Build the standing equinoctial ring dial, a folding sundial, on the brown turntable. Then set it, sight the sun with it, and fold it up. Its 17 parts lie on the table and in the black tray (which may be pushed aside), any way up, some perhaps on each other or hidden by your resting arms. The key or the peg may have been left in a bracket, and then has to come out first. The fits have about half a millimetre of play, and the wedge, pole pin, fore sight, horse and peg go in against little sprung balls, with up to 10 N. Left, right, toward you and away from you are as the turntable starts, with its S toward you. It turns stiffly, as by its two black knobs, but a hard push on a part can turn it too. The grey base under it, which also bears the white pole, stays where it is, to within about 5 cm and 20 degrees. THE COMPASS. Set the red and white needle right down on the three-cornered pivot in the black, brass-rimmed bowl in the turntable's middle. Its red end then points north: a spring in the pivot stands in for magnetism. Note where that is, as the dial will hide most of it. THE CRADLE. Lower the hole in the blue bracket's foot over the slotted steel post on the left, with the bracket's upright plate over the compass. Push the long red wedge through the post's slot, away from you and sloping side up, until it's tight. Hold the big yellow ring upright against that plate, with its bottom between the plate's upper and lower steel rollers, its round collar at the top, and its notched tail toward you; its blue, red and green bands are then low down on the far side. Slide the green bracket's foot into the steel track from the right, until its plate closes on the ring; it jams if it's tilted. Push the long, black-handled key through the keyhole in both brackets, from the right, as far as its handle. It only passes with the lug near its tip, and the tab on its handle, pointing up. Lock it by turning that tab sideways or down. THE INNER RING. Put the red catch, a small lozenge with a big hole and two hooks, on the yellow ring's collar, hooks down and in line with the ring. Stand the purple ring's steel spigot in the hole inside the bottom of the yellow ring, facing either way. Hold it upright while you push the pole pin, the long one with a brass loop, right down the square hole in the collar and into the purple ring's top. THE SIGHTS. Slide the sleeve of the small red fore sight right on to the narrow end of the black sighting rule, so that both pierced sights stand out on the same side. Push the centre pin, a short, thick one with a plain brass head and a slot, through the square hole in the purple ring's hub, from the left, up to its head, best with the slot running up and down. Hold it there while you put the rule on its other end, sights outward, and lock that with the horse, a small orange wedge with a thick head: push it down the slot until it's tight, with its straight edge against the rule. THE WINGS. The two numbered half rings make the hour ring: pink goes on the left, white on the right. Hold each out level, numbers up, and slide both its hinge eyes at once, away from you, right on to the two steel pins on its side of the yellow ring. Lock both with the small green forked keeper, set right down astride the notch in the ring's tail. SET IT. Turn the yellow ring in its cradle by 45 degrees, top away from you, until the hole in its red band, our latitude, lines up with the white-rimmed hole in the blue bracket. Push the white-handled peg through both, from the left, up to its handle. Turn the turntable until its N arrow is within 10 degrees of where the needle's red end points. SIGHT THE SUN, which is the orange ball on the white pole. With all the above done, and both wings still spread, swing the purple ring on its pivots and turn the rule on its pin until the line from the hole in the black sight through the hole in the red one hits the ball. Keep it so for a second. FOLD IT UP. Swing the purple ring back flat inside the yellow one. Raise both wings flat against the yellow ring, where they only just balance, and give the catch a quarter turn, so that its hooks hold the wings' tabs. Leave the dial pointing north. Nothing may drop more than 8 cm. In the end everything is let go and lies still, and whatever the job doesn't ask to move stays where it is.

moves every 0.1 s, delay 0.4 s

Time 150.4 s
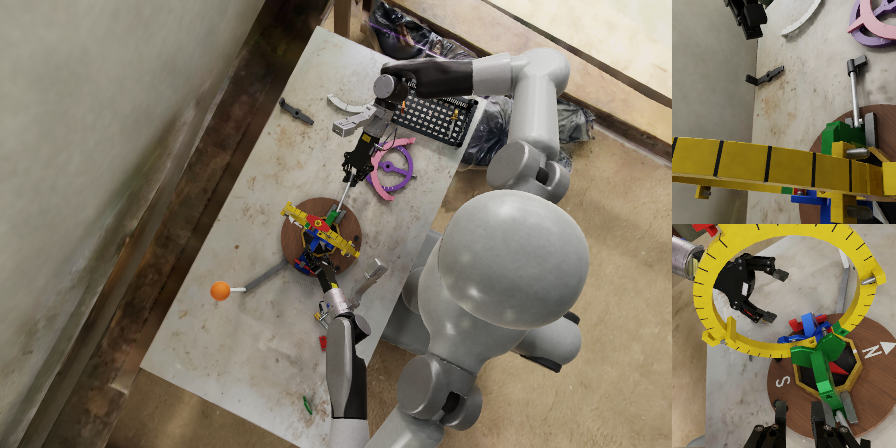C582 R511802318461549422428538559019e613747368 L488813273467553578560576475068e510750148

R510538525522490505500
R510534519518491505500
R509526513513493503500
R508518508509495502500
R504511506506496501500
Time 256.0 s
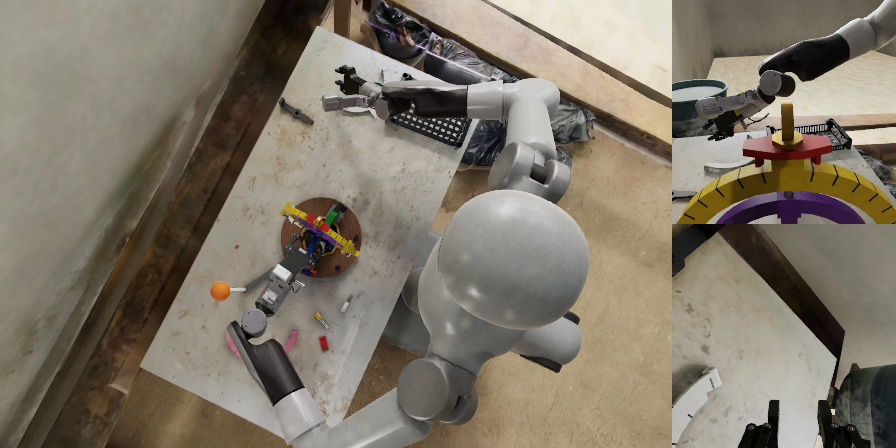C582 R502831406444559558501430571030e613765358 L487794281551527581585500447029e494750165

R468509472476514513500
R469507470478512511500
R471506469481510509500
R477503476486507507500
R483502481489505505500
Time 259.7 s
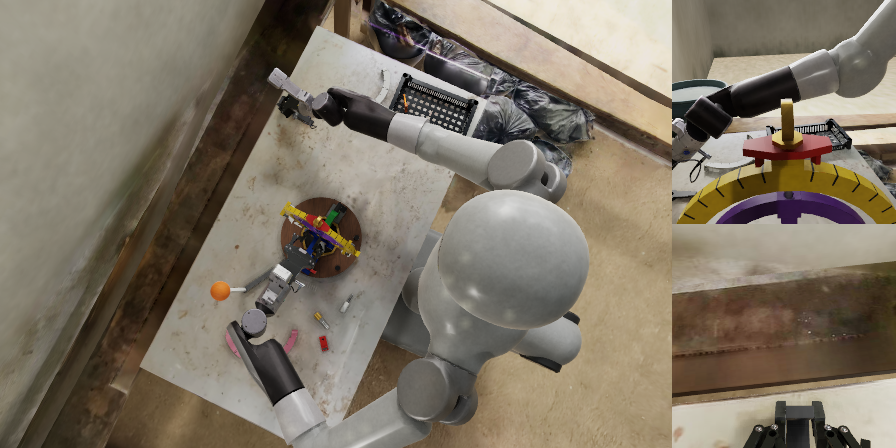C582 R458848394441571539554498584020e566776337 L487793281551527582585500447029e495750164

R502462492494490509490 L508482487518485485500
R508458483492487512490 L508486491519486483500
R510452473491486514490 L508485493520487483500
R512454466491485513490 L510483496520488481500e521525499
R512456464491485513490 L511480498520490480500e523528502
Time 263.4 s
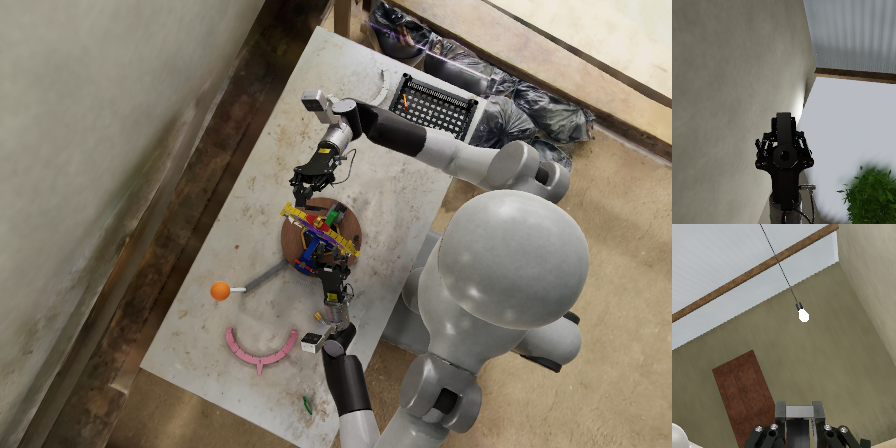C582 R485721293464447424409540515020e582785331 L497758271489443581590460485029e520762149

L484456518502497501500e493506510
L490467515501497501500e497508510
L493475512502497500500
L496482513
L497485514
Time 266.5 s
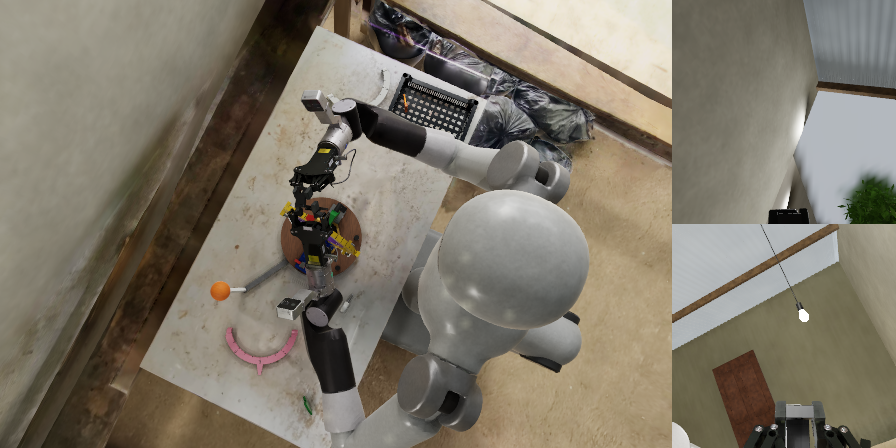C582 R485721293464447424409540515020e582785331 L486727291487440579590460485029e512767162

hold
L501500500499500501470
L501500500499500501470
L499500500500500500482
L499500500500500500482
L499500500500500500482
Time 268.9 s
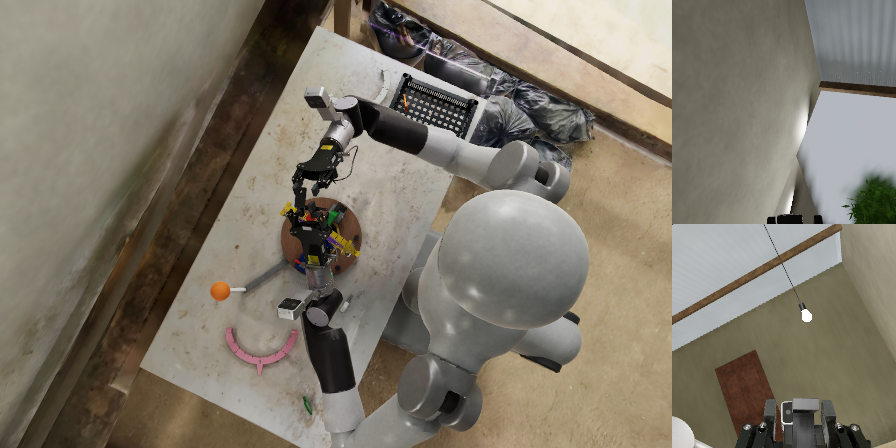C582 R487722296465446424409539514035e583785332 L486728291486440579591460486018e512767162

R499503502e504498506
R500503501e504498506
R499503500
R499502500
R499502500
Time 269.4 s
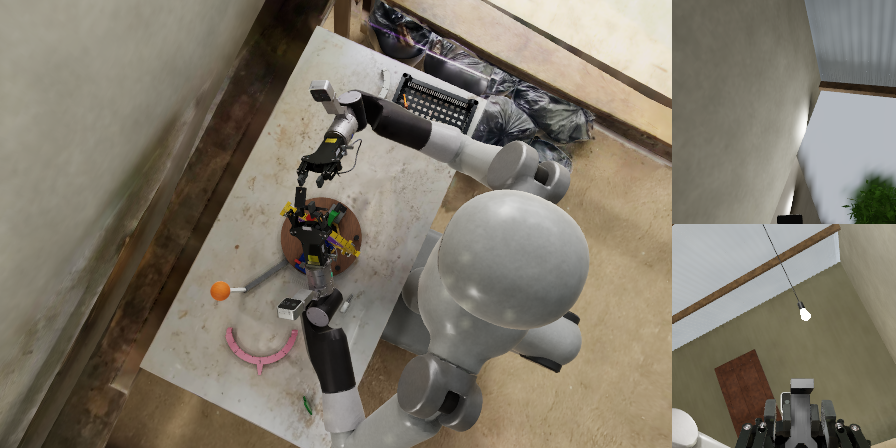C582 R489725300464446424409539515035e586785334 L486728291486440579591460486018e512767162

hold
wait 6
R497503498503502502485 L494505496498498500490
R493506496506503505485 L488511492497497500490
R488510492511505510490 L476521483492493501490
R484513490516507513500 L466529477487489501490
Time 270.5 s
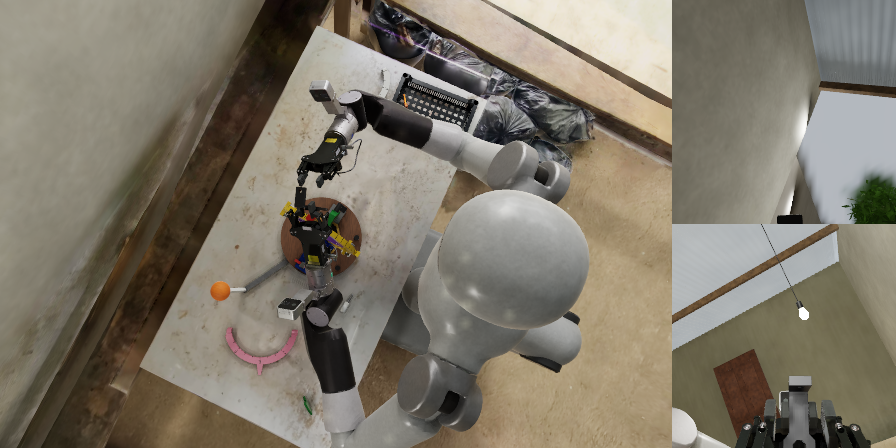C582 R489726300464446424409540515035e586784335 L486728291486440579591460486018e512767161

R484512490518508515500e487487516 L460536475481490502490
R485511491520509517500e489486518 L461540475477493502490
R486512492521509517500 L463538478480497503490e502473479
R488509492520509517500 L468534481484501503490e502485490
R489508493520509517500 L475526486490501501490
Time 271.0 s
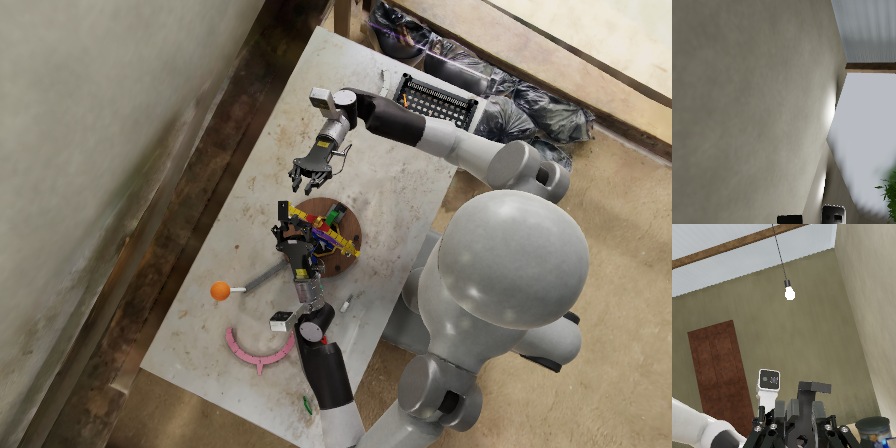C582 R483731297464456418407520530021e582782338 L475737284478452585592461502018e512760154

R490507493520508518500e497488515 L481518489494500501490
R490507493520508518500e498487516 L488511493497500501490
R490510493521509517500 L492507495
R490509492520508518500 L496503498
R490509491520508519500 L498501499
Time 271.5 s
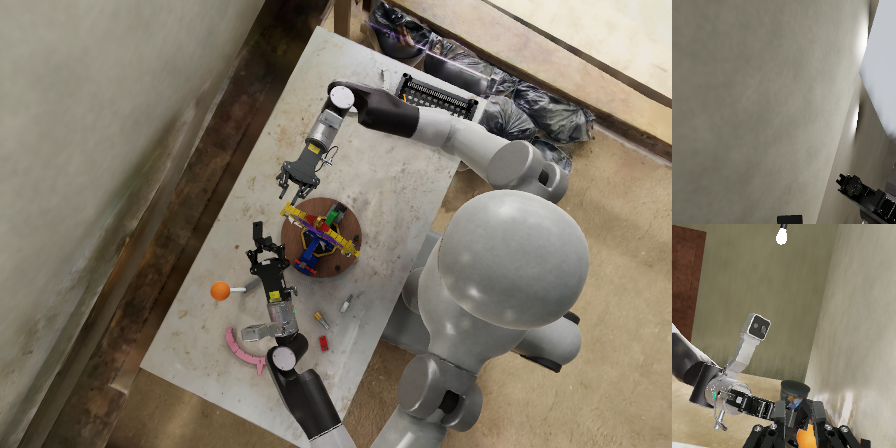C582 R476737293459476412414476546021e578777343 L460753275478477595593467514018e513750146

R488510491519508518500
R488511490519508518500
R487511490516507516500
R488510488513505514500
R491510490510504510500
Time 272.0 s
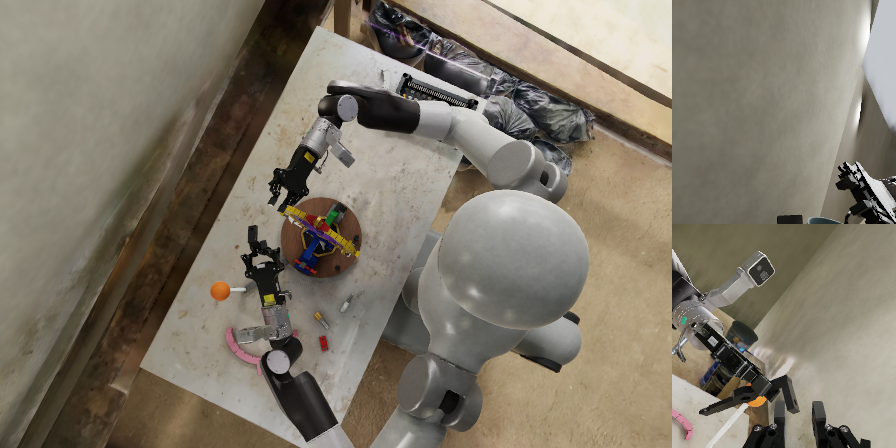C582 R469744290449495414438433541021e578773348 L458755273478478595594468515018e512750146

R494507491507502507500
R496504494504501504500
R497502496502501502500
R498501498
R500500497
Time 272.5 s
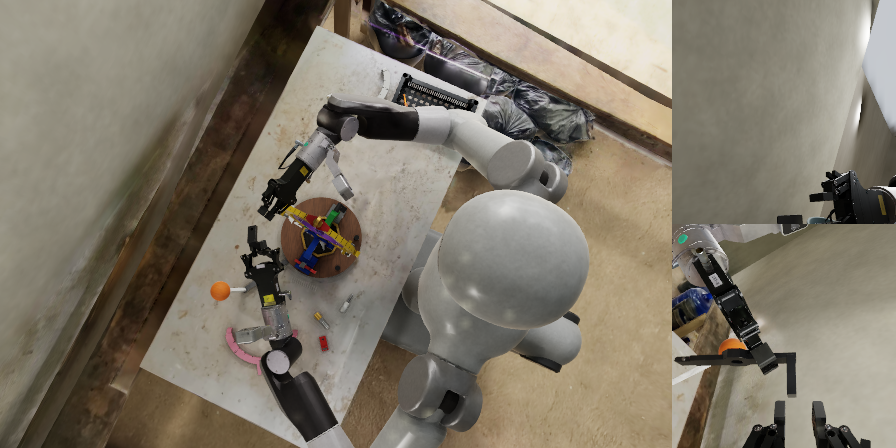C582 R463749286439503420462411526021e577774346 L457755273478478595594468515018e512750146

R500500498
hold
hold
hold
hold
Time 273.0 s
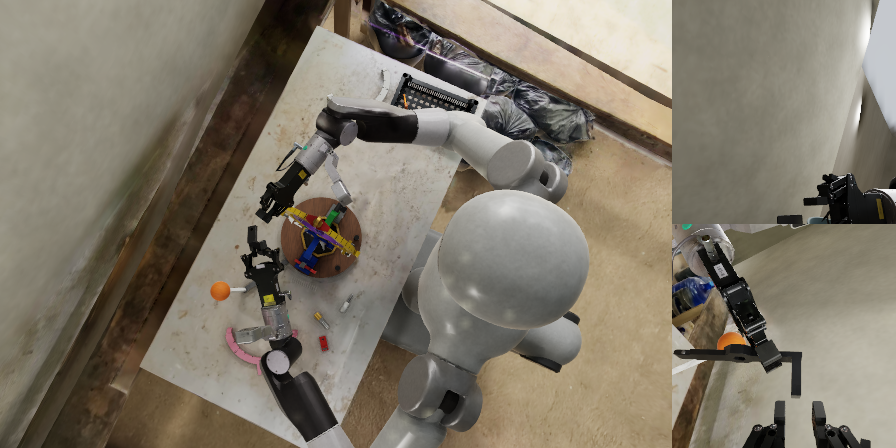C582 R461750285438503421465409524021e576775345 L457755273478478595594468515018e512750146

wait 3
R497501494499501500500
R494501489498502500500
R493501486
R492500487
R490499489
R491498490
R493499493
R495499495
R497499498
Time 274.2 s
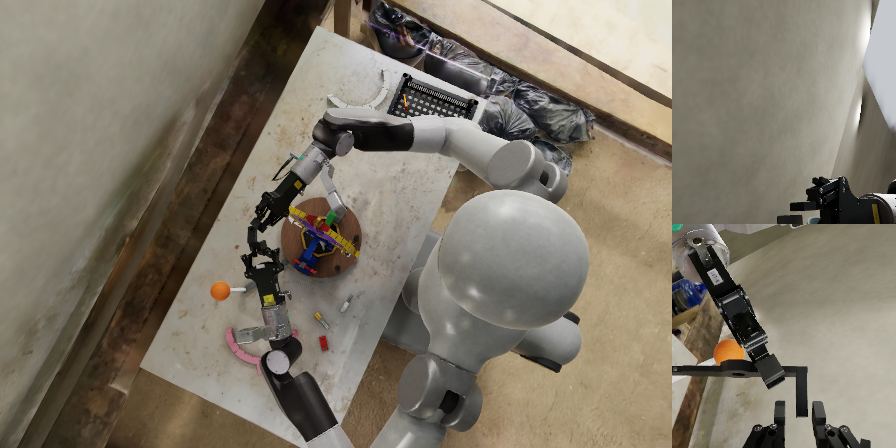C582 R458751279437502422465410526021e574776342 L457755273478478595594468515018e512750146

hold
hold
hold
hold
hold
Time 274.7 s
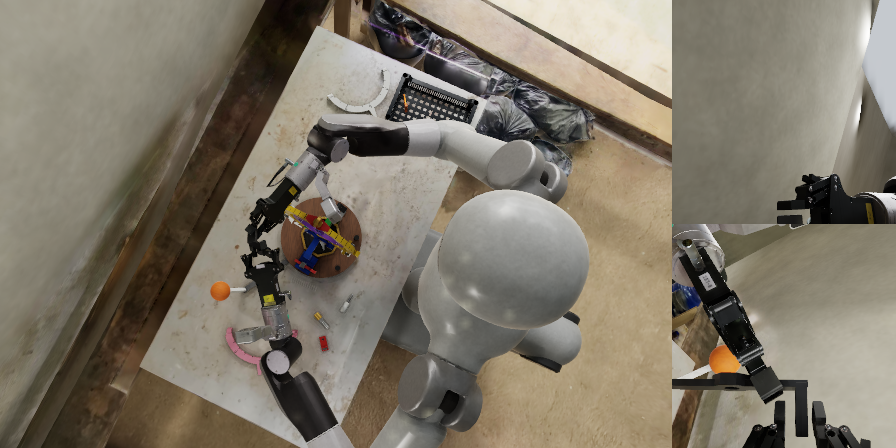C582 R456751276437502422465410526021e571776340 L457755273478478595594468515018e512750146

hold
R500500501499500499500
R499500502
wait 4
R500499500500500500480
R500499500500500500480
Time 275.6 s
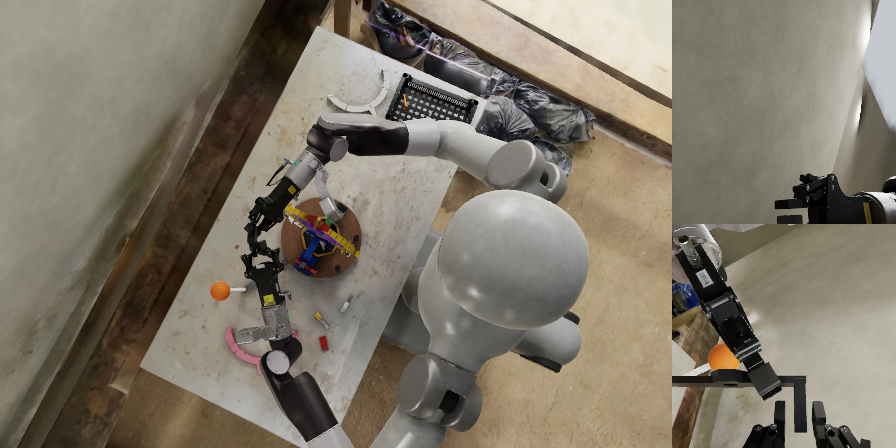C582 R455751277437502422464410527021e571776340 L457755273478478595594468515018e512750146

R500499500500500500490
R500499500500500500493
R500499500500500500493
R500500500500500500493
hold
hold
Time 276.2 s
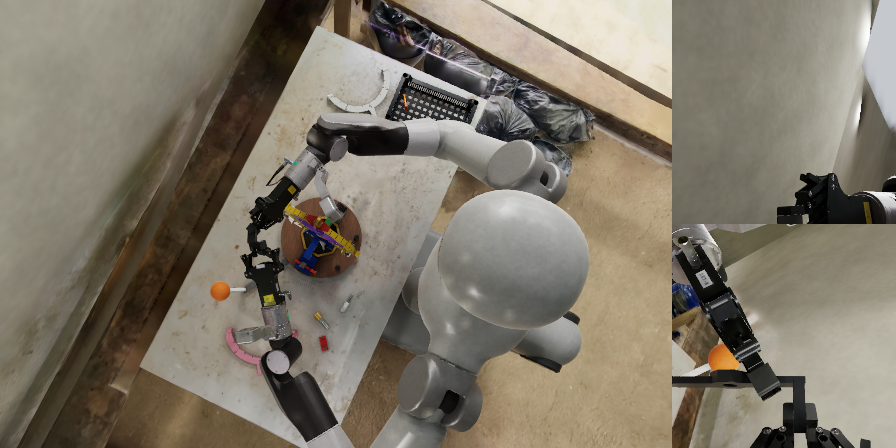C582 R455751277437502422464410527009e571776340 L457755273478478595594468515018e512750146

hold
hold
L500500500499500500517
L500500500499500500517
L500500500500500500514
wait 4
L503501492
L505503484
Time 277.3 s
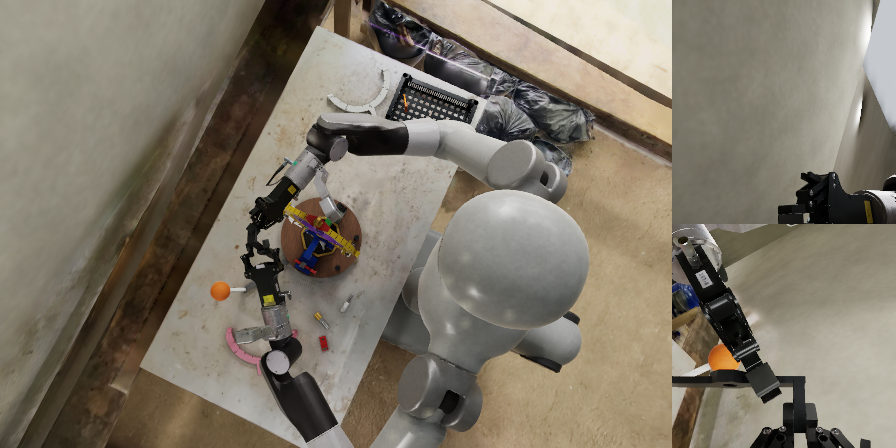C582 R455751277437502422464410527009e571776340 L457755273478479595593468515034e513749145

L505506480
L505506480
L503504486
L502502492
L502500496
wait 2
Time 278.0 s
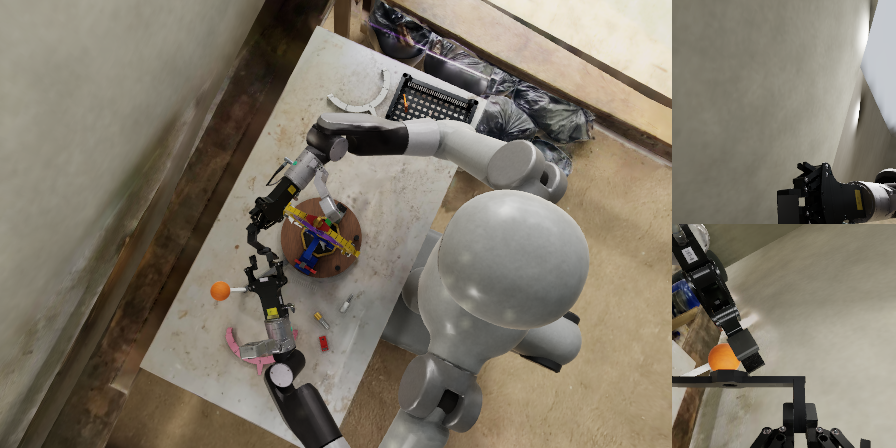C582 R455751277437502422464410527009e571776340 L459757265478478595594468515034e515744141

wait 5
L503506495497500500500
L506512490494500500500
L512524479490498501500
L518534471487497501500
L523542466484497500500
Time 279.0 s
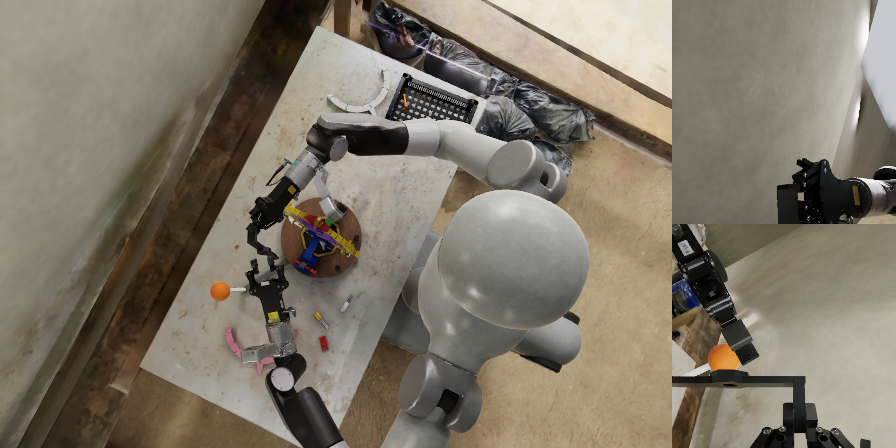C582 R455751277437502422464410527009e571776340 L460758264478479595594468515034e515740140

L524544463483497500500
L525546462482498499500
L524546461482498498500
L523546461481499498500
L522546461479500498500
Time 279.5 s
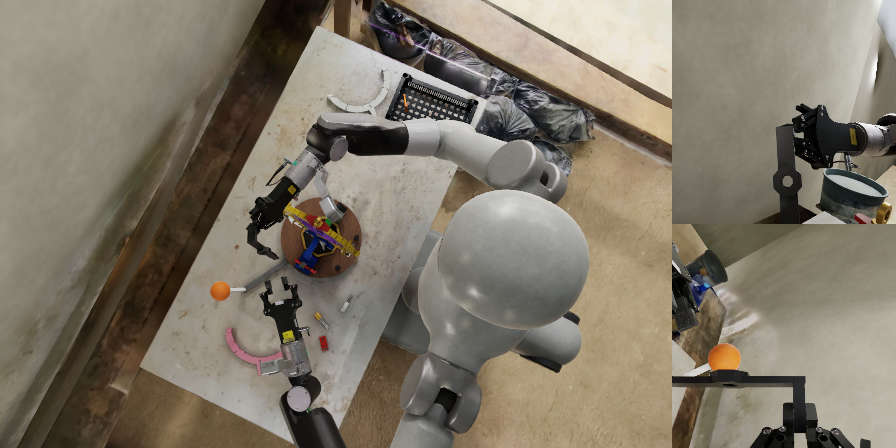C582 R455751277437502422464410527009e571776340 L468771251474498596593474525034e517724135

L520545462479500498500
L520546462479501497500
L519546462479503497500e491487508
L518546461479503498500e491491508
L517548460479504498500
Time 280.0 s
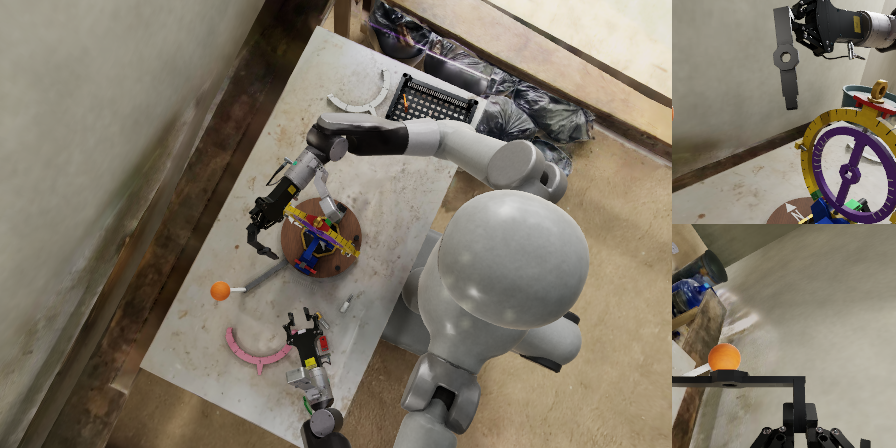C582 R455751277437502422464410527009e571776340 L479794231472530591593483534034e516707136

L516547461480505497500
L513546462481505498500
L513546464482505498500
L511541468484504498500
L509534473486503499500
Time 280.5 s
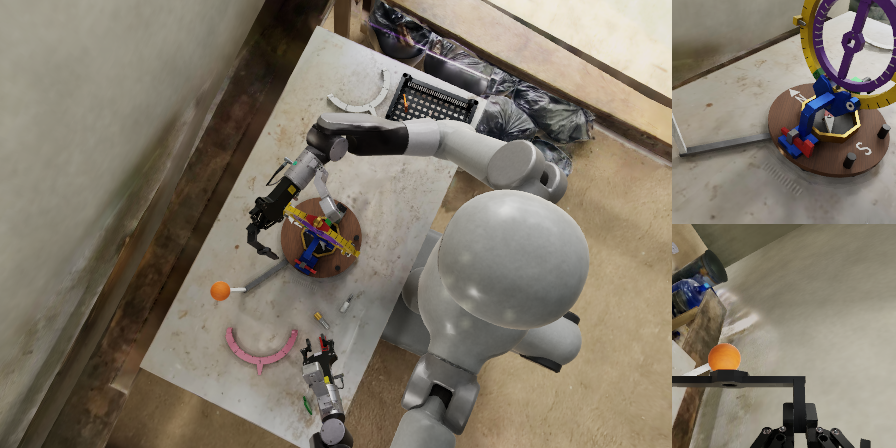C582 R455751277437502422464410527009e571776340 L489818212480563575594492533034e514702139

L507525480489502500500
L505517486493502500500
L502511491495501500500
L501507494497500500500
L500503498
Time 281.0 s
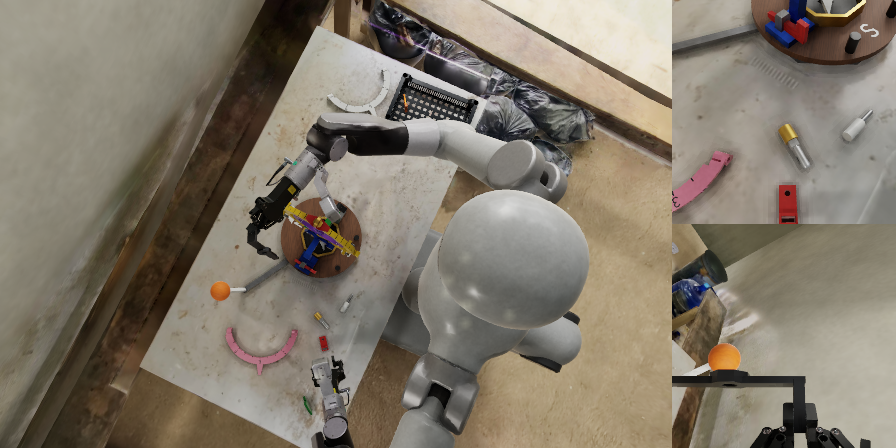C582 R455751277437502422464410527009e571776340 L495838195487583554597498526034e514708137

L500502498
L499502498
L499501498
L499501498
hold
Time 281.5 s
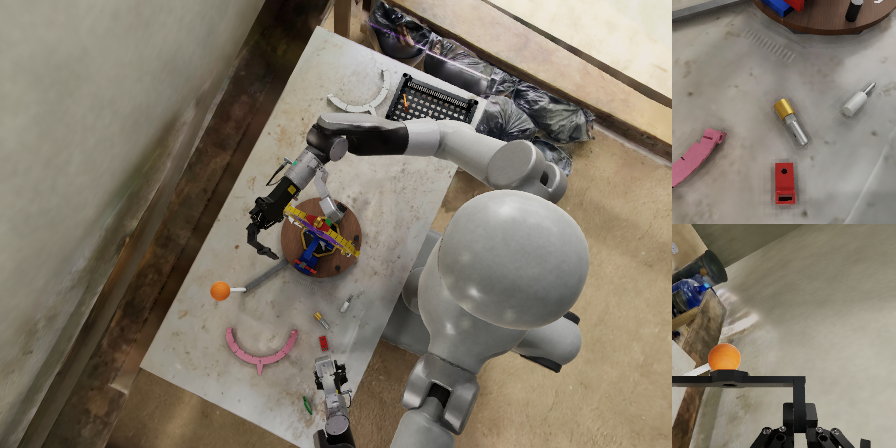C582 R455751277437502422464410527009e571776340 L497842192488586549597499525034e515711137

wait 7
L498504507498499501500
L496507513497499502500
L495509525501500501500
L494514527503501499500
L494514521503501499500
L494512514
L496512510
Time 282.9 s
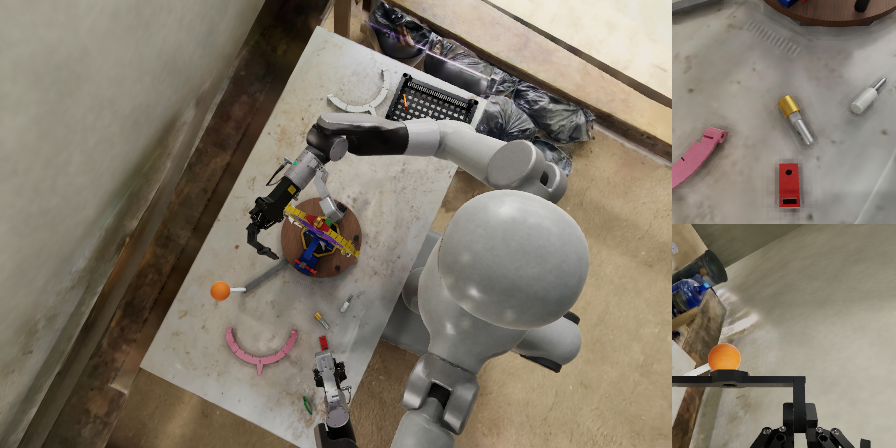C582 R455751277437502422464410527009e571776340 L496845194487588546597501526034e516714136

L497511509
L497508507
L497505505
L498502503500500500465
L498500502500500500465
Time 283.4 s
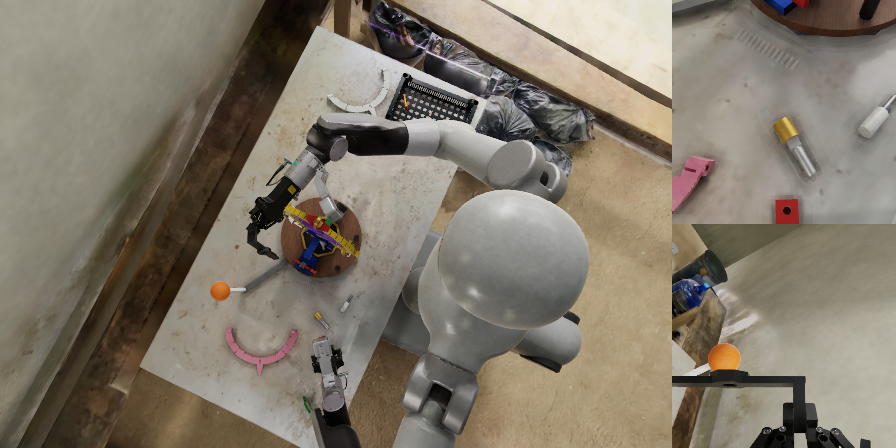C582 R455751277437502422464410527009e571776340 L494852202488587548597500524034e520727134

L499499502501500500478
L499499501501500500481
L499499501500500500481
L500499501500500500481
hold
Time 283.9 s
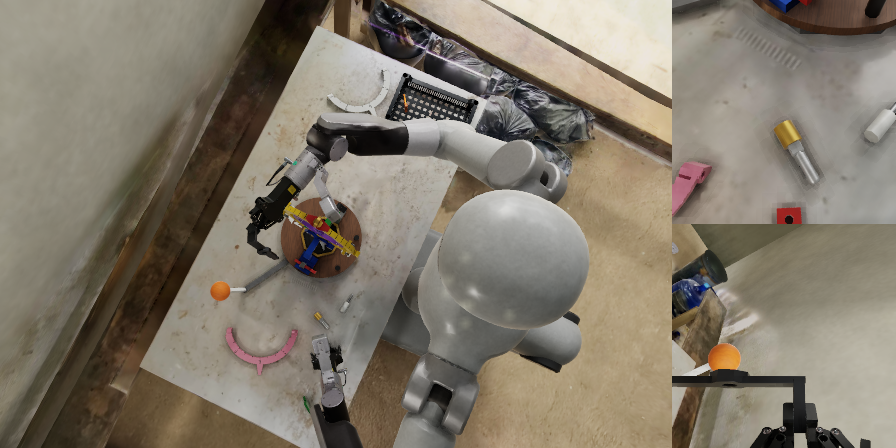C582 R455751277437502422464410527009e571776340 L493855203488587548597500525019e521731134

L500499502
L500499502
L500499502
L500499502
L500499501
L500499501
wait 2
R502502507497502498493 L500491501
R504505514493503495493 L500482500
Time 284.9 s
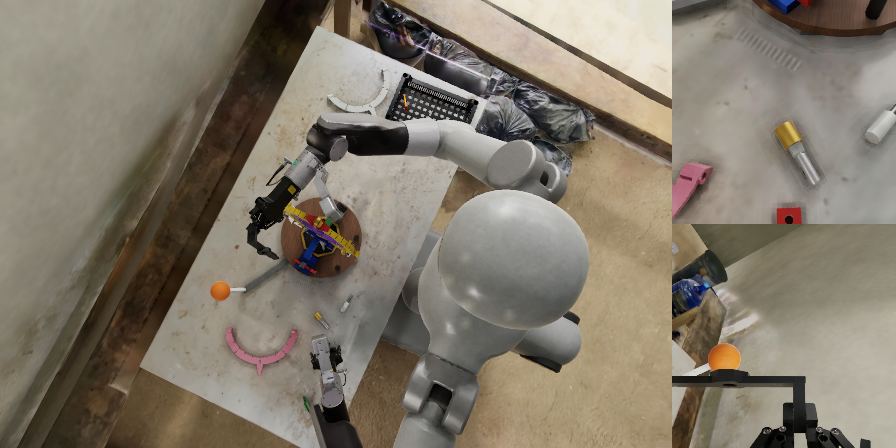C582 R455751277437502422464410527009e571776340 L493855203488587548597500525019e521730134

R507511528488505490493 L499476499
R508515537484507487493 L499473499
R509519541481508485493 L490474508502503504490
R510520540479509483493 L481477515504504507490
R509519539479509483493 L469474526507505511490
R509517536479509483493 L461470533509507514490
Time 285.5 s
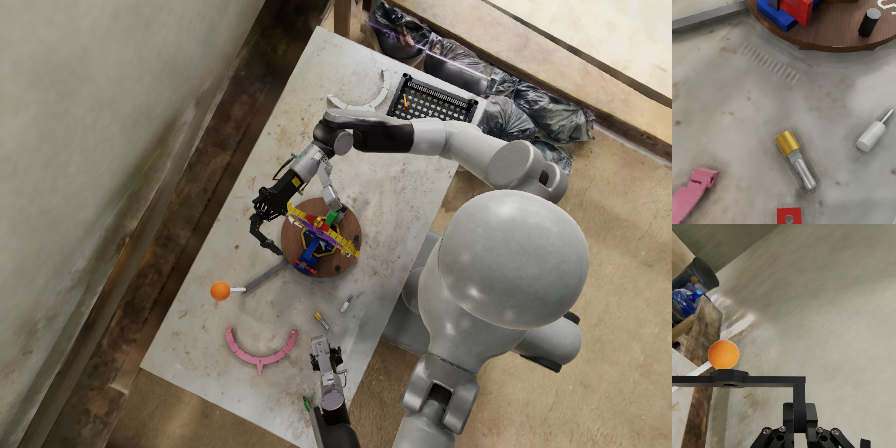C582 R457752285433497426458419541009e576778341 L493847204488587549597500525019e519723134

R509516536479509483493 L459466535510507515490
R510516535479509484493 L461465534510506515490
R510517538479509483493 L463462533509507515490
R511517539479508483493 L464460533508507515490
R510515537482508486493e515504492 L465457532508507516490
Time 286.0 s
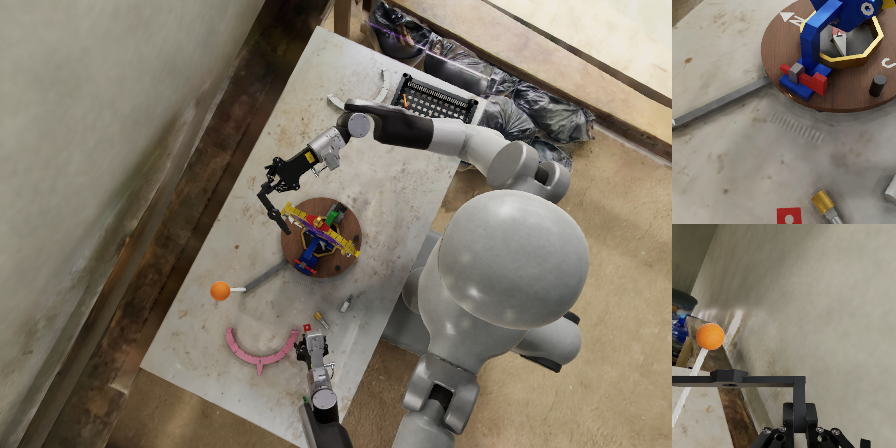C582 R461760305421493440448458574009e591782340 L480833216479578559598514517019e517719135

R509515534484507488493e511504492 L468456532509507516490
R506510525488505491493 L471454532508508516490
R504508519492503494493 L473453532508509516490
R503505512495502496493 L476450532508509517490
R502505508497502497493 L478450532508509517490e504530503
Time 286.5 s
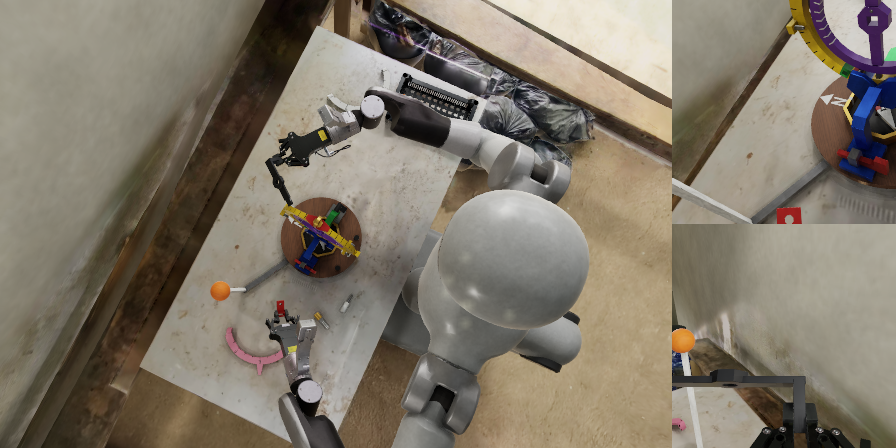C582 R465768324411497455454503589009e600784337 L463813233468559574592539508019e518722135

R502502504 L483448533507510517490e503535506
L486449533507510517490
L493449536506513519490
L497448538505514520490
L506452540504516521490
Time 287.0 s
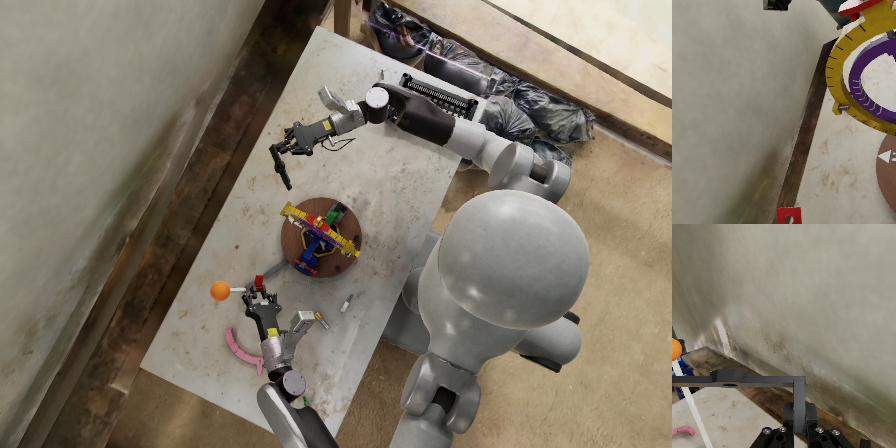C582 R467771332409500459460517590009e602785336 L451788250468539586577564499019e518732136

L512456541502518522490
L519466540499518522490
L523472539498518522490
L528483537496519522490e479518532
L530489534494519522490e479515533
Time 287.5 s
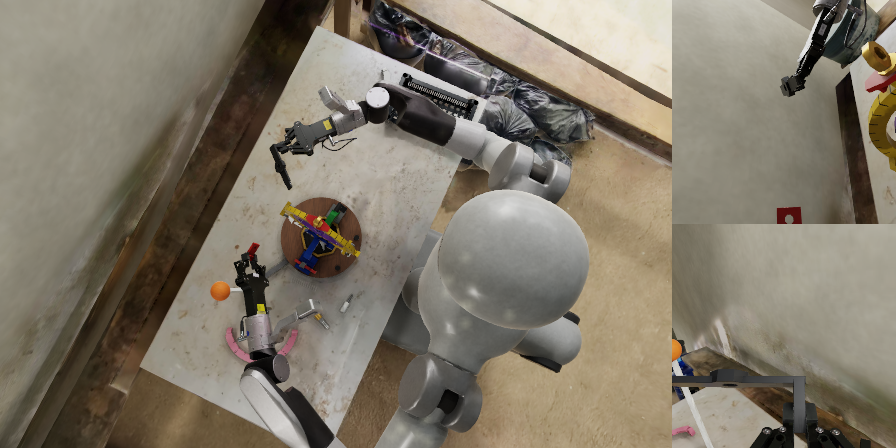C582 R467771332409500459460518590009e603785335 L452764269482523596547587487019e513748145

L530497530493517521490
L528501527492516522490
L526506524491516523490
L524507522491515524490
L518508517492512522490
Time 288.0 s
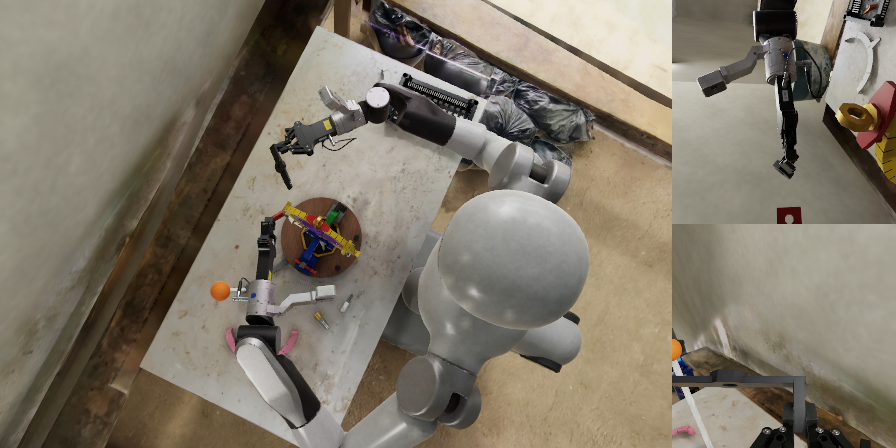C582 R467771332409500459460518590009e603785336 L466755287505530595501596470019e502756160

L514507514493510520490
L509506509494506515490
L507503507496504510490
L503502504497503506490
L502502503498502504490
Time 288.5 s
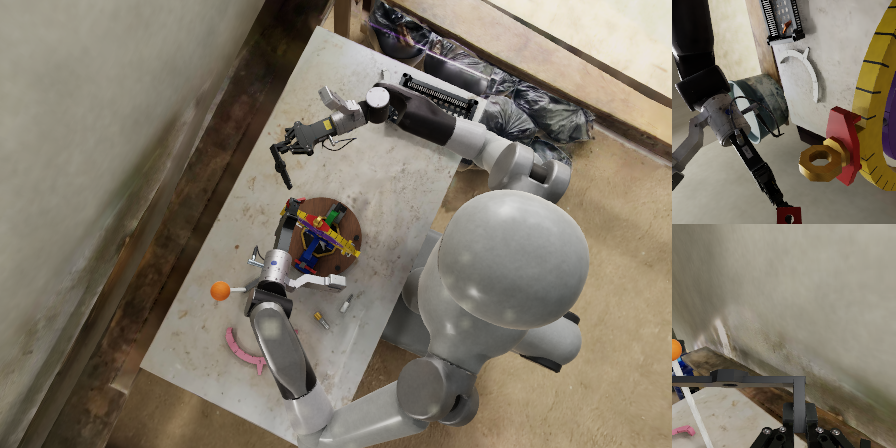C582 R467771332409500459460518590009e603785336 L477760297512549586455580461019e494756172

hold
hold
hold
hold
hold
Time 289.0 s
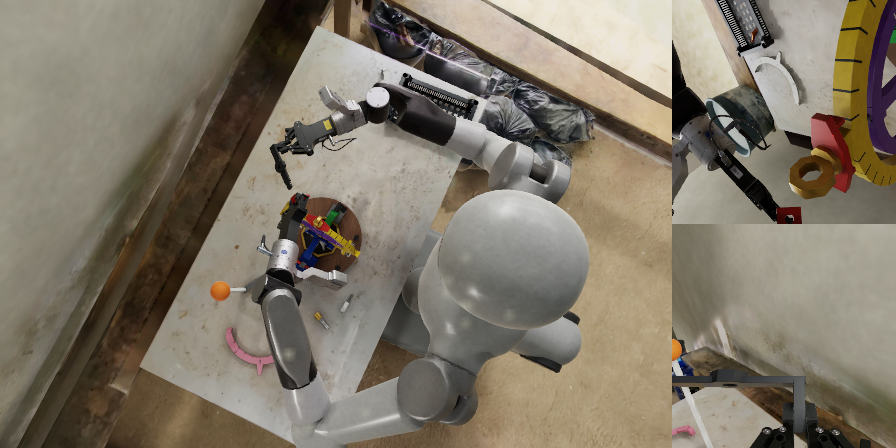C582 R467771332409500459460518590009e603785336 L479761300510555583441570460019e492755176

hold
L499500501
L498500503
L497501503
L497501503
L497501504
L497501504
L498501503500500499490
L498500503
